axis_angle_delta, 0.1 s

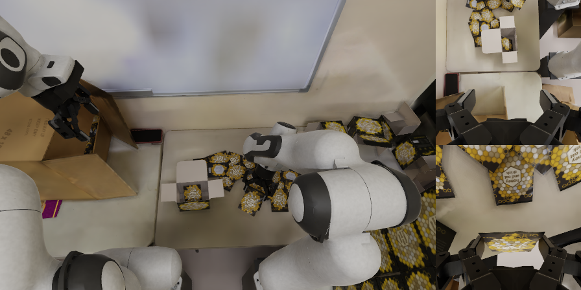R 295 -161 114, -41 28 -87, -54 -84 -1, 71. L 325 332 561, -1 -30 -96, -100 2 1, 85. Camera -102 11 1097, 55 -3 -84, -4 -100 1

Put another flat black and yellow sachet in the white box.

right position: 0.3 4.3 3.5; rotation: -0.42 -0.63 0.65 9.2; gripper: 5.8
left position: 0.0 0.0 0.0; rotation: 0.56 0.16 -0.81 0.1
